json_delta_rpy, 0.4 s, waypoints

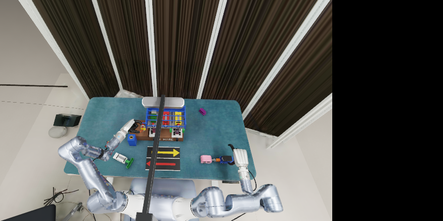R 337 -432 168, 39 55 -73, 88 1 48, 105, tips -29 68 130, -36 160 133, -34 77 77, -48 82 64, -65 80 58. L 451 146 248, 1 -93 -38, 100 1 0, 12, tips -6 102 109, 12 111 143, 13 82 72, 32 78 72, 49 80 66. Camera -93 -35 1273, 56 3 -82, 5 -100 0

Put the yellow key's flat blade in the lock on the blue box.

{"left": {"position": {"x": -18.9, "y": 1.9, "z": 4.5}, "rotation": {"roll": 0.1, "pitch": -0.1, "yaw": 0.3}, "grip": 0.00, "index": {"index_x": 0.0, "index_y": -0.1, "index_z": 0.0}}}
